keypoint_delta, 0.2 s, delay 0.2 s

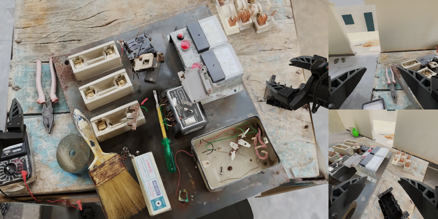R 285 816 332, -57 59 58, 72 2 69, 79. L -360 730 229, -9 40 91, 99 8 7, 79. Camera 946, 0 96 29, 100 0 0

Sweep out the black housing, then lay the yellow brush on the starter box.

L543505500508505495508513498
